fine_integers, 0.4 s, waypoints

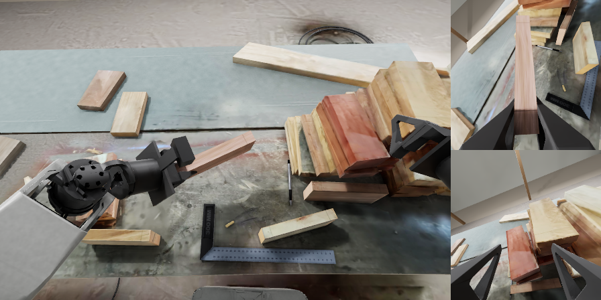R 456 -246 282, 94 0 -34, -11 -95 -31, 89. L 422 171 174, 47 -55 -69, -87 -44 -24, 25. Camera 219 67 613, 49 5 -87, 4 -100 -4
45566,-24640,28225,-23899,4014,-16861,8907,42157,17058,17383,22334,-15316,11251,2486

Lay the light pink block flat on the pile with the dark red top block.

45566,-24640,28225,-23890,4013,-16872,8907,43550,14085,21628,21634,-16549,12871,0
